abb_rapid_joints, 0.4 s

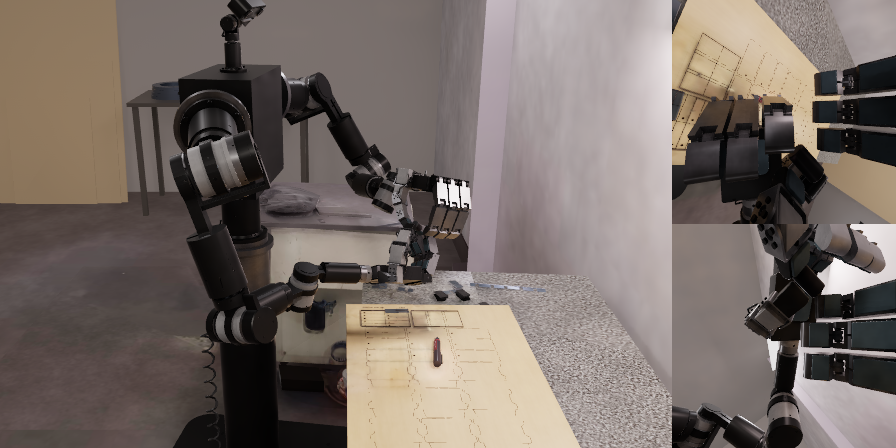R joints 104 -76 -139 -80 121 -35 51, 436 -35 300, 0 43 90, -36 -84 40, 21, tips -113 -66 130, -105 -107 127, -70 -110 123, -47 -129 117. L joints -111 -63 -46 96 -154 -2 -70, 445 -50 300, -20 -36 -91, 90 -43 -3, 40, tips -109 65 131, -109 114 131, -83 129 130, -60 148 124. Torso joints 212. Base. Camera 483 -1601 875, -15 93 -34, 99 15 0
T_ROB_R: MoveAbsJ [104.5,-76.1,-139.1,-79.9,121.4,-34.8,50.7], vmax, fine, tool0;
T_ROB_R: g_MoveTo 20.9;
T_ROB_R: Set_thumb [-112.7,-65.8,130.3];
T_ROB_R: Set_index [-105.2,-106.7,127.5];
T_ROB_R: Set_middle [-69.5,-109.8,123.2];
T_ROB_R: Set_ring [-47.3,-128.5,116.7];
T_ROB_L: MoveAbsJ [-111.4,-63.1,-46.4,96.3,-153.8,-1.5,-70.2], vmax, fine, tool0;
T_ROB_L: g_MoveTo 40.2;
T_ROB_L: Set_thumb [-109.4,65.5,131.2];
T_ROB_L: Set_index [-109.3,113.7,130.9];
T_ROB_L: Set_middle [-82.8,129.3,130.4];
T_ROB_L: Set_ring [-59.6,148.2,123.9];
Set_torso [212.0];
Set_base [0.0,0.0,0.0];

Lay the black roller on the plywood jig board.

T_ROB_R: MoveAbsJ [104.5,-76.0,-139.1,-79.9,121.3,-34.7,51.1], vmax, fine, tool0;
T_ROB_R: g_MoveTo 19.7;
T_ROB_R: Set_thumb [-112.9,-65.7,130.3];
T_ROB_R: Set_index [-105.5,-107.0,127.4];
T_ROB_R: Set_middle [-69.6,-109.9,123.3];
T_ROB_R: Set_ring [-47.7,-129.1,117.0];
T_ROB_L: MoveAbsJ [-111.4,-63.1,-46.2,96.5,-153.8,-1.4,-70.4], vmax, fine, tool0;
T_ROB_L: g_MoveTo 37.2;
T_ROB_L: Set_index [-106.4,110.2,130.4];
T_ROB_L: Set_middle [-80.5,126.3,129.6];
T_ROB_L: Set_ring [-58.0,145.8,123.2];
